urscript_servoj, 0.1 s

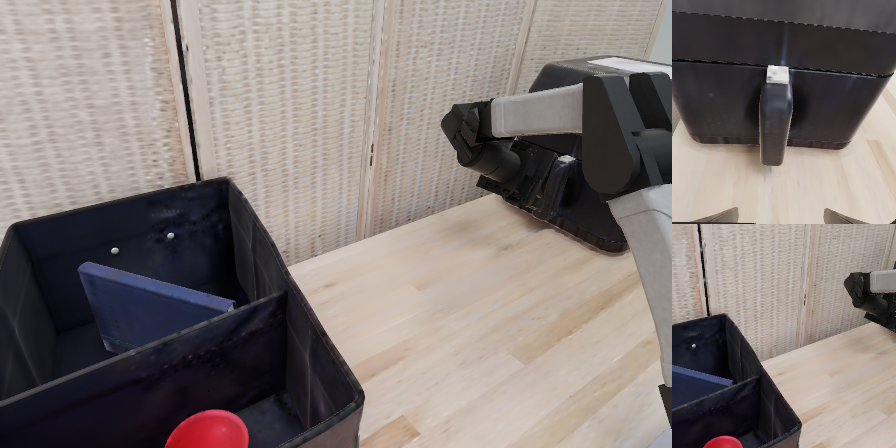R joints -16 132 112 -49 61 62, 442 -262 102, -8 -89 -45, -100 5 8, 74. Camera -9 461 491, 72 -48 -50, -54 -84 2
servoj([-0.2780, 2.3103, 1.9535, -0.8509, 1.0704, 1.0742])
rq_move(0)

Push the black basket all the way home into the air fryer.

servoj([-0.2729, 2.2879, 1.9740, -0.8682, 1.0894, 1.0906])
